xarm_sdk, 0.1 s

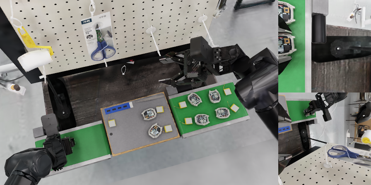R 551 -117 425, 32 80 -51, 95 -27 16, 57. L 520 261 79, 43 1 -90, 3 -100 0, 42. Camera 161 56 1198, 40 -10 -91, -25 -97 0
right.set_servo_cartesian([551.1, -117.2, 424.6, 162.4, -57.9, 89.0])
right.set_gripper_position(458)
left.set_servo_cartesian([520.2, 261.1, 78.9, 179.8, -25.4, 2.0])
left.set_gripper_position(336)

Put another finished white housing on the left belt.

right.set_servo_cartesian([547.6, -103.9, 352.3, 168.6, -46.8, 90.5])
right.set_gripper_position(453)
left.set_servo_cartesian([519.1, 260.8, 83.1, 179.8, -24.8, 1.9])
left.set_gripper_position(446)
